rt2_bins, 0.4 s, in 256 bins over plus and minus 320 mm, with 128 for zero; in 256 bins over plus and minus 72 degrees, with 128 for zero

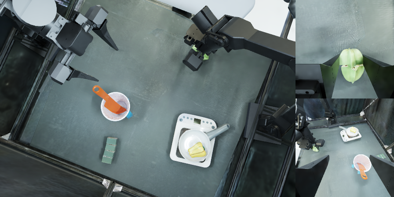R 58 -119 311, 12 76 -63, 98 -17 -2, 86. L -168 114 33, -6 -19 -98, -97 26 0, 42. Camera 136 25 774, -8 -3 -100, -37 93 0

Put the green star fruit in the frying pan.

0 128 128 128 128 128 128 0 128 128 130 128 128 127 140
